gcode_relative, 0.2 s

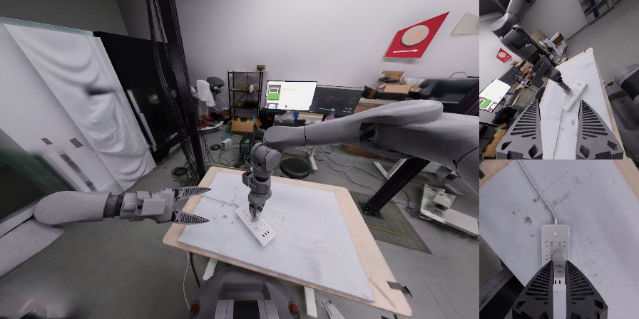R 419 -57 86, 0 0 -100, 62 -78 0, 29. L 349 145 250, 35 -82 -46, -79 1 -61, 98. Base. Camera 48 24 673, 81 0 -59, 0 -100 0

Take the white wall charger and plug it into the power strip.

T1 G91 G1 X1.3 Y-0.3 Z-0.5 A0.0 B-0.1 C0.0 S0.0
T2 G91 G1 X0.0 Y0.0 Z0.0 A0.0 B0.0 C0.0 S99.8
